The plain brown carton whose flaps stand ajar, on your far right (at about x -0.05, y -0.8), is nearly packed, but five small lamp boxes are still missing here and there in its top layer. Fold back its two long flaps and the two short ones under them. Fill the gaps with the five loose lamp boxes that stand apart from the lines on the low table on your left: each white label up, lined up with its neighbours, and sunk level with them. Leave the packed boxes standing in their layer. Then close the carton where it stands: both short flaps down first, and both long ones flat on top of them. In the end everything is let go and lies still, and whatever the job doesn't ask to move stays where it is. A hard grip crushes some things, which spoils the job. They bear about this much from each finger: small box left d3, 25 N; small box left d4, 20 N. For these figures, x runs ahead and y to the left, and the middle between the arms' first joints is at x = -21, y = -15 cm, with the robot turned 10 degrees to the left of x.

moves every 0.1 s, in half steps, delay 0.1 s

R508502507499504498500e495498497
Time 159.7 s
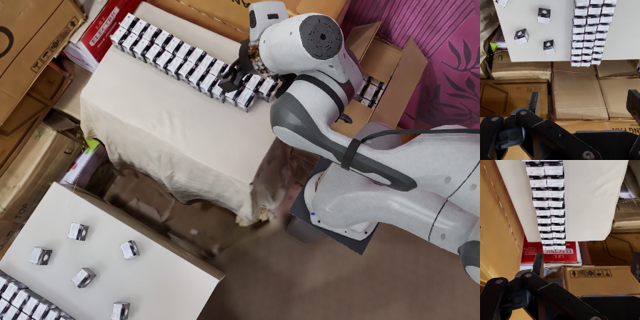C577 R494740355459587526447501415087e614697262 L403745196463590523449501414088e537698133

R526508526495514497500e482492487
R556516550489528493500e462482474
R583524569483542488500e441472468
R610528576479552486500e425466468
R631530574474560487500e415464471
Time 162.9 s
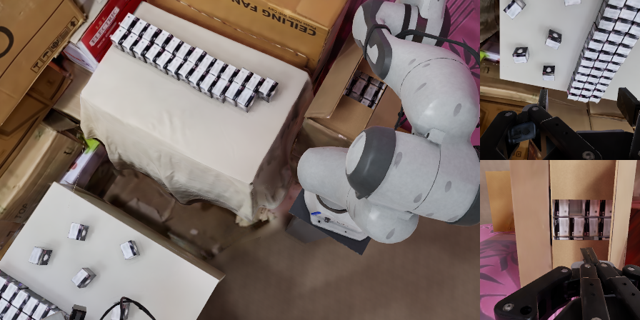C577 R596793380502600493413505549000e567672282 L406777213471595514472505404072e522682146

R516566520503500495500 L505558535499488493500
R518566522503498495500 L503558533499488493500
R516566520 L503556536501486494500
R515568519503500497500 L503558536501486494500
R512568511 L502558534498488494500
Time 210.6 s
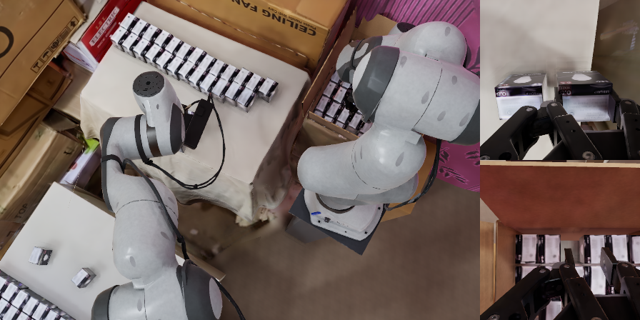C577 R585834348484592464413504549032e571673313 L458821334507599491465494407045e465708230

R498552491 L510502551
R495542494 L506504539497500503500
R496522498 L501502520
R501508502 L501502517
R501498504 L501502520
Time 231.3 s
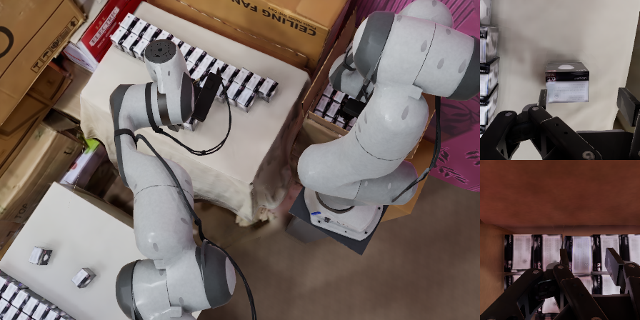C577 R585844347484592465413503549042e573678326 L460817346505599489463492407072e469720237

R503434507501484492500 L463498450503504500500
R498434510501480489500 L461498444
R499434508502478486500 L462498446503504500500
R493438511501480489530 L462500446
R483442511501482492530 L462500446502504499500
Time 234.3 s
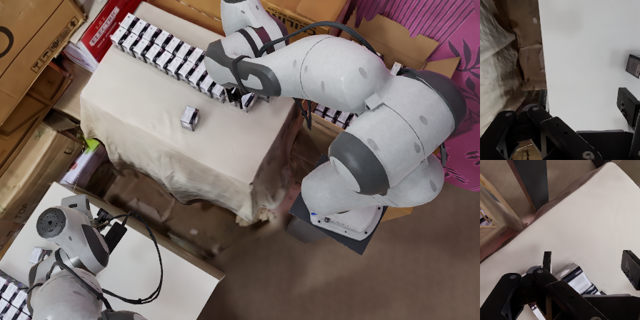C577 R507802353512593466409496458072e558671297 L399846266503600497444499417072e444695205

R434514504498470501500 L462530456
R435516506500470503500 L464532455501506502500
R438514506501470502500 L463530458501506502500
R437514504500468500500 L463530458503506500500
R434514504500468500500 L463530458503506500500
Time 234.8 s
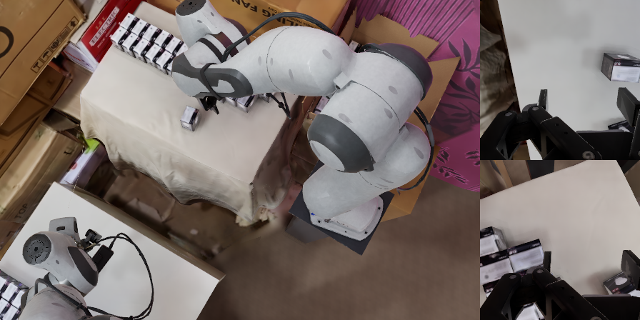C577 R489806353520593470426495433072e549673307 L389853253503600498441500419072e437698202

R435516506498470501500 L462532456503506500500
R437516504500470500500 L463530460503506500500
R465510505500482500500 L479518481
R468508505500484500500 L482516484
R469506507500482500500 L483518485503504500500
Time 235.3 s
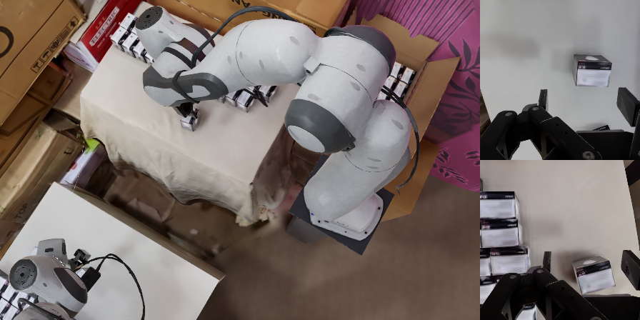C577 R475809352526593475444493417072e539677316 L380860242503600499439501421072e430703198

R456510502500482500500 L476524476
R477510503500490500500 L484516487
R486506508500492500500 L498512504
R485504507500488500500 L499514508
R478506502500490500500 L494520499500502500500
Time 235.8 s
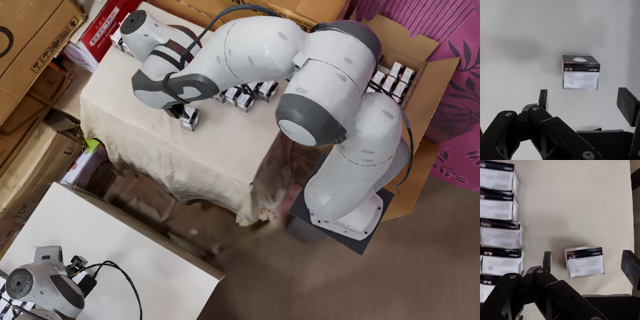C577 R467810352528593478455493411072e536679319 L377863238503600500438502422072e427705197

R483506504500492500500 L493518501
R488504507502492499500 L497512503
R488504504502492499500 L497512503
R487506503500494500500 L496514501
R488506504500494500500 L496516501
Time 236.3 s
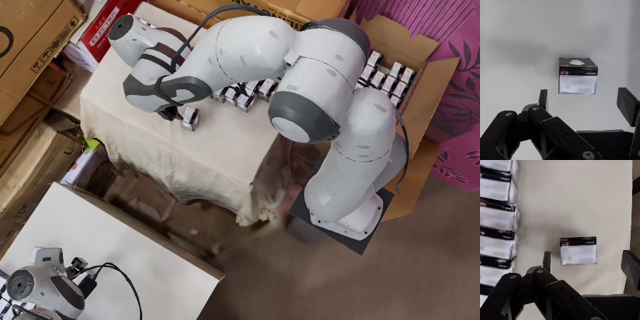C577 R462811352530593480462492408072e532681321 L376867236503600500438502422072e425708197

R492504506 L498508504
R498502504 L499504506
R502502506 L499502506
R504502505 L499502506
R503502503 L499502506
R503502503 L499502506
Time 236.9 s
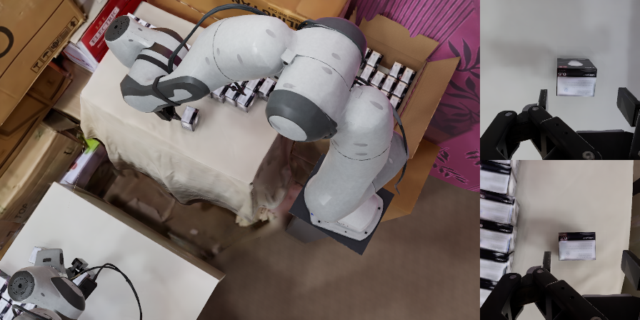C577 R461811352530593481464492407072e532682322 L376868236502600500437502422072e424709197

R501502504 L501502504
hold
hold
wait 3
R505526496 L500524500500504500500
R509554492 L502550499500506500500
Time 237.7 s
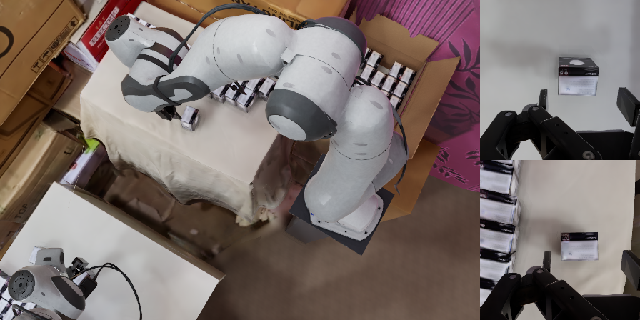C577 R462812353530593481464493407072e531682323 L376869237502600500437502423072e423710197

R511568491 L502562499
R509558495 L499554498501504502500
R506536498 L496532501
R506528498 L497524500
R504514499501498502472 L497512500498500501472
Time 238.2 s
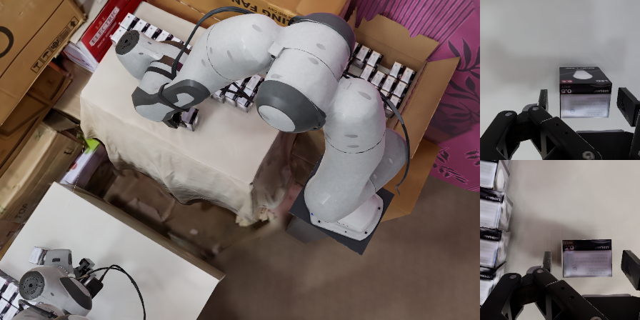C577 R464826351530593481464493407072e528686327 L376881237503600501434503425072e419720200

R503504500501498502472 L499504498498500501472
R500496500500500500475 L499498498498500501476
R502496499500500500485 L499498498500500500486
R502498499500500500495
hold
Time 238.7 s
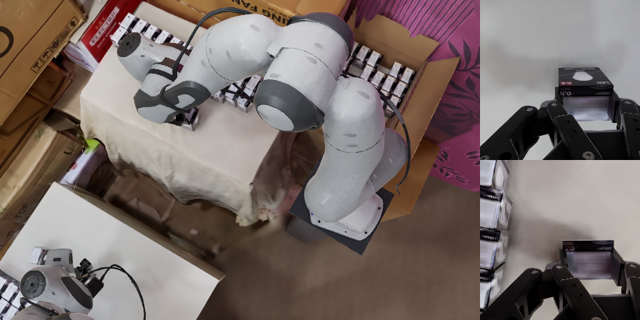C577 R464827351530593481465493407044e527686327 L376883237502600501434502425045e419721200

hold
hold
hold
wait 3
R500462500 L500460500
R500422500 L500422500
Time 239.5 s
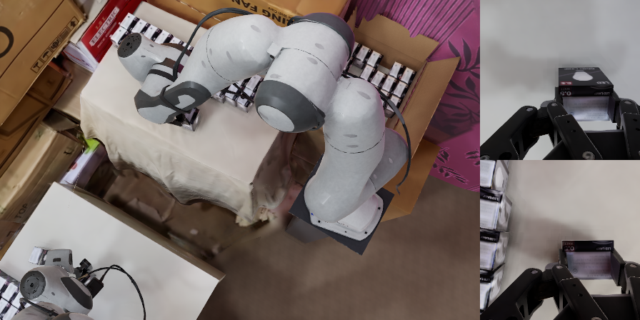C577 R464825351530594481465493407044e529684325 L376881237502600501434502425045e420717199

R502396499 L503396497
R502402499 L505404496
R502454499 L504454499
R501490502 L503492500
R500510500 L501512502
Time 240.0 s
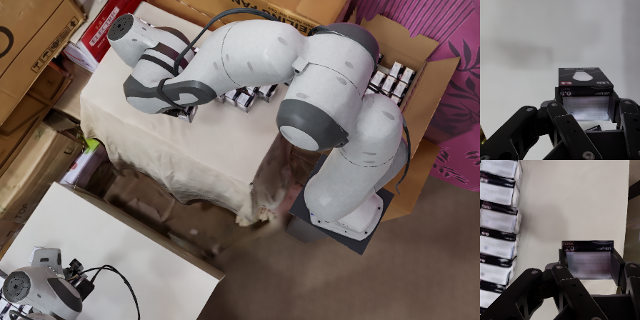C577 R464806351530594482465493407044e535679318 L376862236502600501434502425045e427704195

R498506501 L497506503
L497498503
L498500501
hold
hold
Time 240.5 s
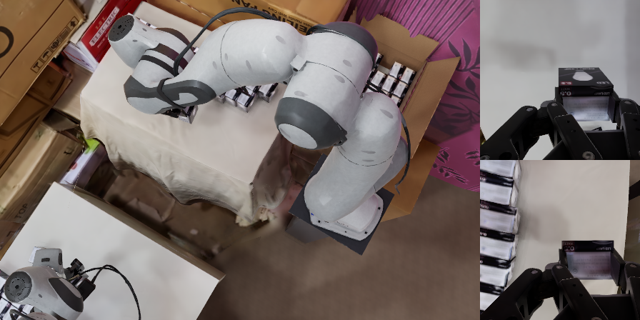C577 R464807351530594481465493407044e536679318 L376863236502600501434502425045e427704195

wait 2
R530496502 L510480515
R557492503499502498500 L521458529498496501500
R575488504 L535448541497492500500
R568488502498502504500 L539458543497488500500
R567492500 L538476544498484501500
R568492502498502501500 L536480545498484501500
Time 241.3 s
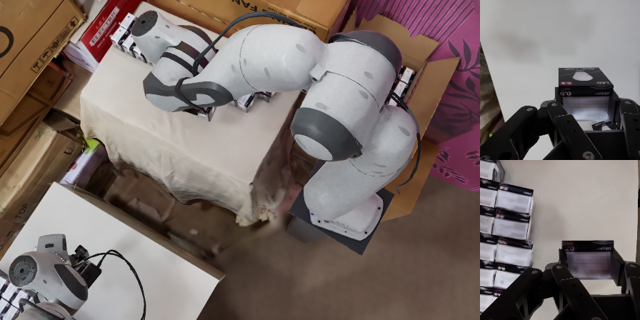C577 R479805352530593480463493407044e543675311 L383854246502600501440502420045e434699198

R567492500 L540476550497484503500
R564490500498502501500 L540474547497482503500
R568490502 L539476546497482503500
R568490502500502503500 L539478546498484501500
R567492500 L538476547498484501500
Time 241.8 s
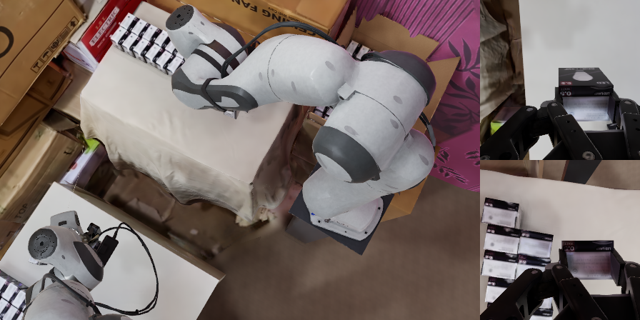C577 R499802353530593479461492408044e552672301 L395848261501600499454500411045e443695205

R567492500497502503500 L537476550498482501500
R567490503 L537476550497482503500
R567490503498502501500 L537478550497482503500
R567490500 L538478547498482501500
R568492499501502502500 L538476547498484501500
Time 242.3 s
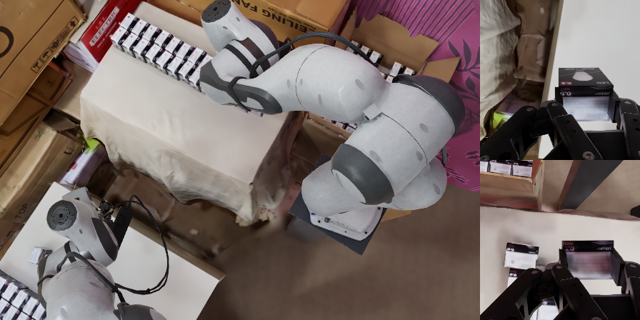C577 R515800354530593478460491409044e559671292 L404843274500600498467499405045e450694209

R568494499 L535476546497484503500
R570494501498502501500 L537476550497482503500
R570496498 L538476551498482501500
R568496499 L536478548498482501500
R569496496 L536476548497482503500
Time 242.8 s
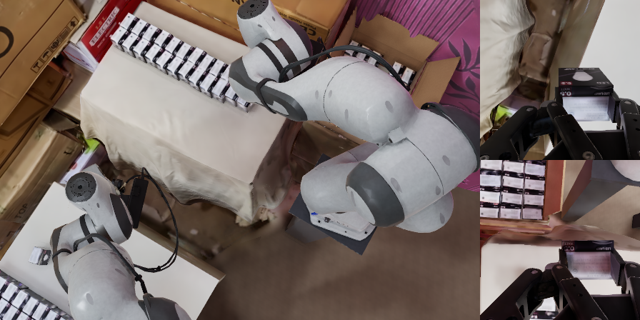C577 R534799354529593477458491410044e566672282 L415837287500600497483497402045e457693213

R567496495498502501500 L537476550497484503500
R569498496 L538478551500484503500
R567498497 L534480549500482503500
R567498500503500503500 L536480548498482501500
R567496500 L537478552496482501500
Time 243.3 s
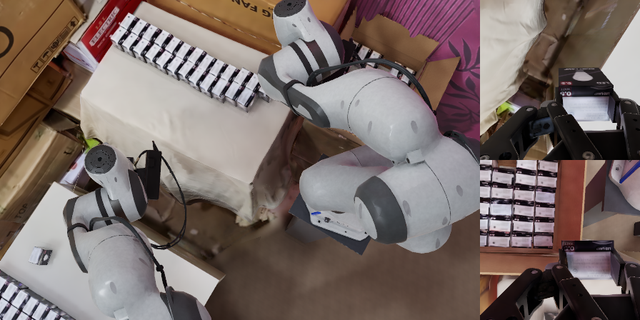C577 R554797354529593476456490411044e570674273 L426830302499600496500496400045e463694217

R567496507502498506500 L536478551497482503500
R566496511502498506500 L536480551497484503500
R564496516504498505500 L537482550498484501500
R562500514505498506500 L534480552498482501500
R558510512504498505500 L535482554500484503500
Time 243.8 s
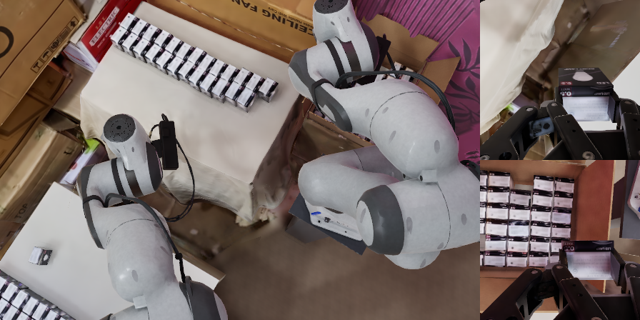C577 R570796356526594478457491410044e571676267 L436825314499600495515495401045e468697222

R557518511505500503500 L540486553497486503500
R550532511 L540490553498488501500
R549540510503500500500 L535492554498488501500
R546550507502502496500 L535494554498490501500
R543554506 L538494554498492501500
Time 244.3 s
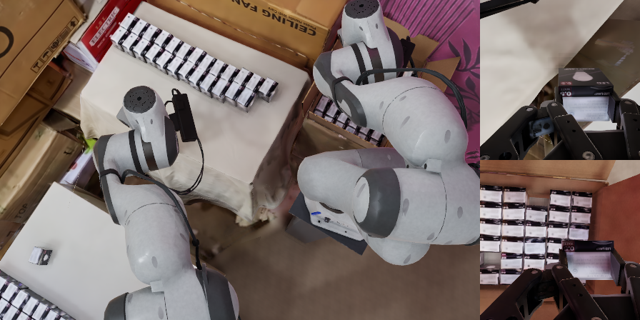C577 R586804359526595481456494410044e569674273 L447822330499600493527494404045e472704229

R544556503502502496500 L541498557500492503500
R546554507505502496500 L539500556498492501500
R546552507503502495500 L538500557498494501500
R544554503503502495500 L538500557498494501500
R545554505502502496500 L539500556498492501500
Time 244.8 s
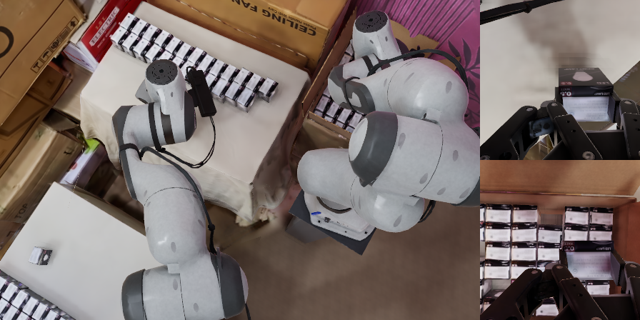C577 R596817360529594482454497411044e568671289 L457822343499600493532494405045e476714236

R545554508503502497500 L541500557498492501500
R546552507505504496500 L522498534
R545552508503502495500 L503498510
R524532504 L493496498
R519528505
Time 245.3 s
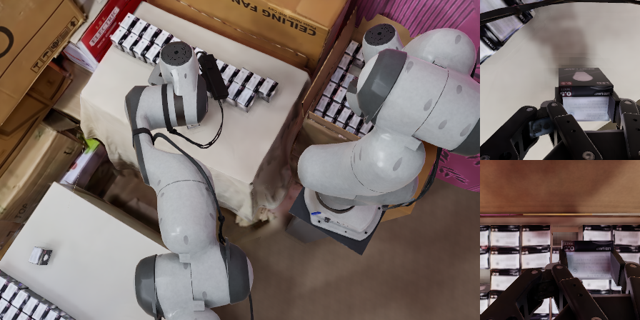C577 R608830360532593483452500412044e572673310 L463822351499600492536493407045e478725241

R518530501502502499500
R523540497
R511524501
R507514502
R506514498
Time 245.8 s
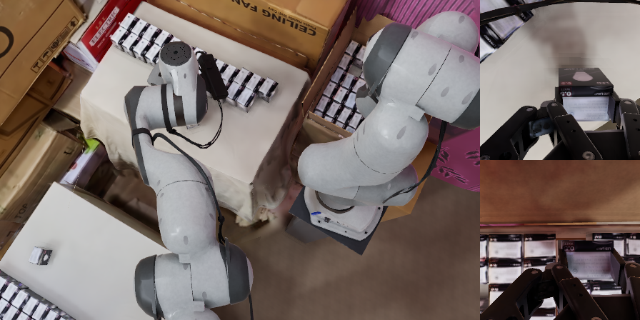C577 R612837361533593483451501413044e576676321 L463822351499600492536493407045e478725241

R507522497
R506518501
R504514502
R504512499
R506514498502500499500
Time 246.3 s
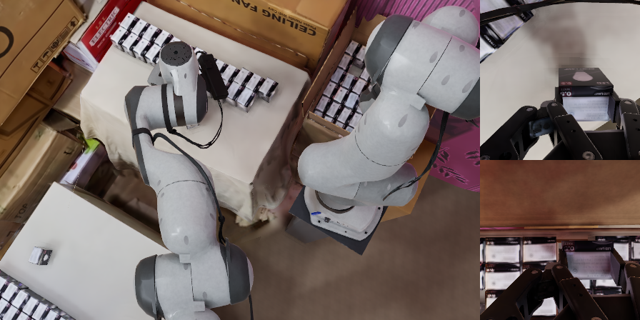C577 R613841360533593483451501413044e577678326 L463822351499600492536493407045e478724241

R504514499
R500508500
R501504502
R501500502
hold
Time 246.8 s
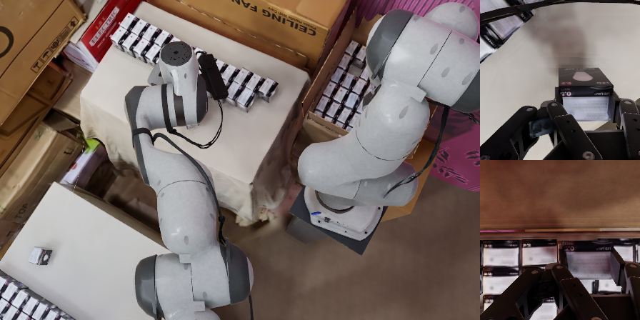C577 R614843360534593483451502413044e578679329 L463822351499600492536493407045e478724241

hold
hold
hold
hold
R502506499 L500512500
R504514499 L500524500
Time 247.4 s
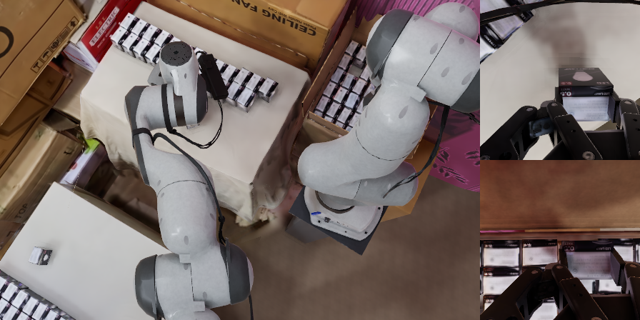C577 R614843360534593483451502413044e578680330 L463822351499600492536493407045e478725241

R504520502 L500530500
R504520505 L500526503
R503524503 L500516503
R504526502 L500514503
R503518503 L501510502
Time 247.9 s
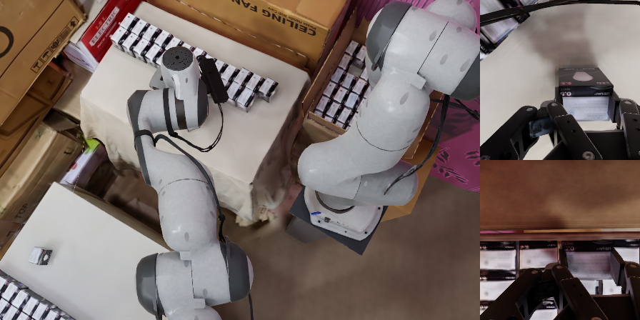C577 R615849359534593483451502413044e580683336 L463828351499600492536493407045e478727242

R503514503 L500506503
R501514502
R500518500
R503518503
R503506503
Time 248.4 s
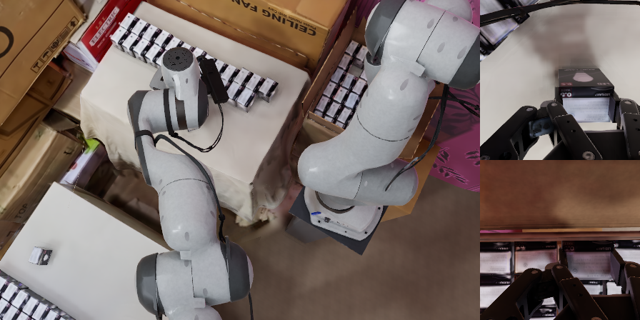C577 R615853360534593483451502413044e581687342 L463829351499600492536493407045e478727242

R501508502
R501510502
R501516502
R501510502501500502511 L500500500500500500528
R500502503501500502511 L500500500500500500528
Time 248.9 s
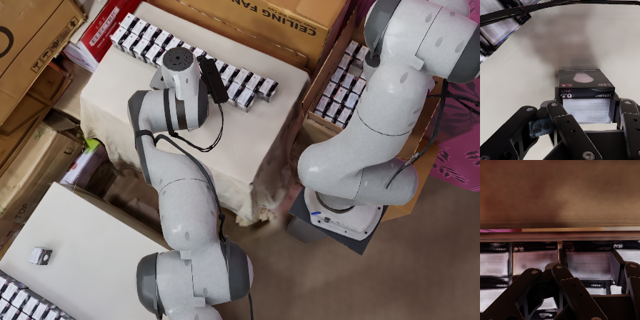C577 R615856360533593483451502413045e581689344 L463829351499600492536493407046e478728242

R501496502502500499508 L500500500500500500525
L500498500500500500515
L500498500500500500506
hold
hold
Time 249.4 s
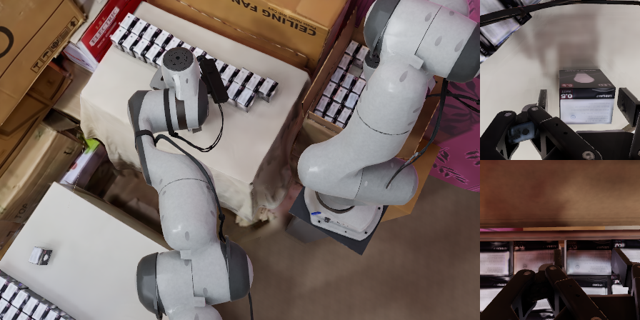C577 R615856360534593484451502413054e581689343 L463829351499600492536493407073e478727242

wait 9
R496472501 L495470494
R491444505 L490438490
R486424501 L478434479500504500500
R485430497498504501500 L467458472500506500500
R478444495500510500500 L457494465500506500500
R468450495502514496500 L450500463503506500500
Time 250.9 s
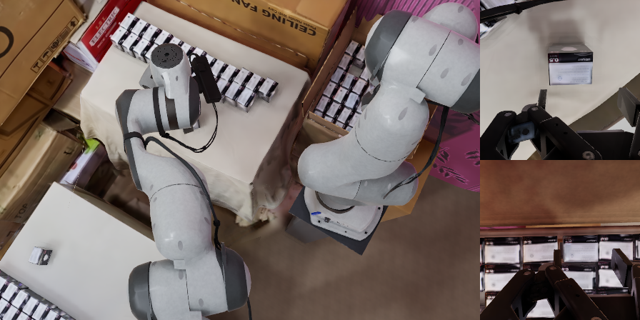C577 R613841360533593483449503414054e577678327 L458817347499600492534493406073e476717238

R454456488504520492500 L448498457503506500500
R448460486504526492500 L449498456503508500500
R445464485505528491500 L448498457500508500500
R443464487505528491500 L449500459500508500500
R442464488504528492500 L449500459502508499500
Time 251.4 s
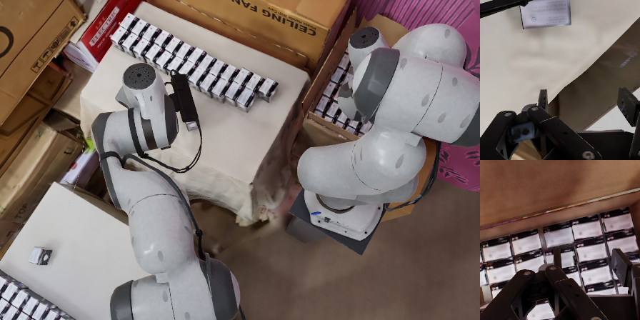C577 R599829357536591479431511429054e570672308 L442817335499600493527493404073e471707231

R443462489505530493500 L449502459503506500500
R444462494506532495518 L449508459503506500500
R444462494506532498518 L450510460502508499500
R445460498506532501515 L452514462502508499500
R444458501506532501505 L452514462502508499500
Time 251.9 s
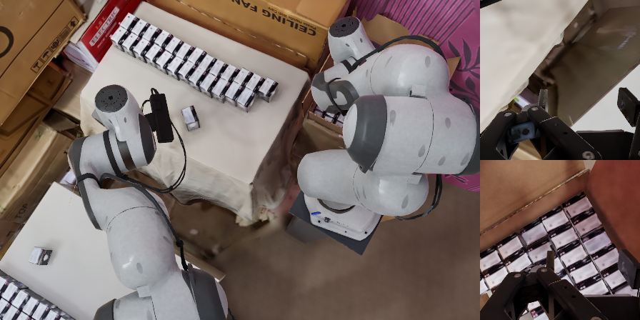C577 R585820355532591474415516451069e567671294 L430818325499600494522494403073e467702226

R444458504505534503500 L454520462503508500500
R444458507505534506500 L454522462503508500500
R446458510505534506500 L452524462502510499500
R448456508507536505500 L452524462502510499500
R445456508507536505500 L453526464502508499500
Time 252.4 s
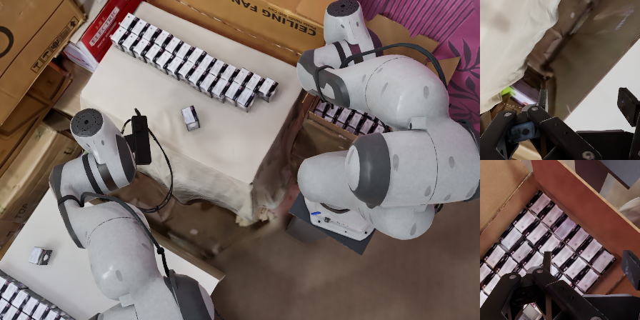C577 R571810356519594470403514481072e567672282 L417824314499600495514495401073e462700223

R445456508508536507500 L456528464502508499500
R445458508506536508500 L454526465502508499500
R445460508505534506500 L452526466504508499500
R444466507504532505500 L452528466504510499500
R443472505505532503500 L454528465502510499500
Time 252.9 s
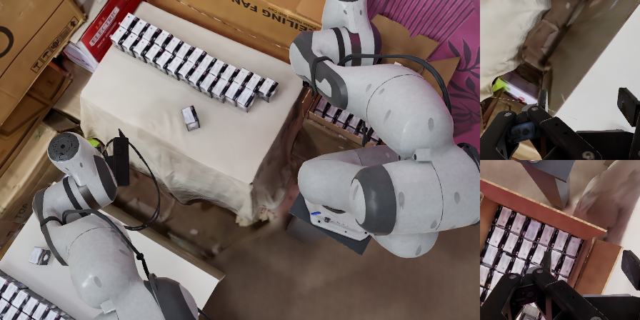C577 R556799357503596472401507515072e569674273 L404830304499600496507496400073e456700220

R443482502504530505500 L452528466502508499500
R442488501503528503500 L454528468502508499500
R438498496500526503500 L452528466502508499500
R436504497498524501500 L452526466502510499500
R435512496498522501500 L452526466504510499500
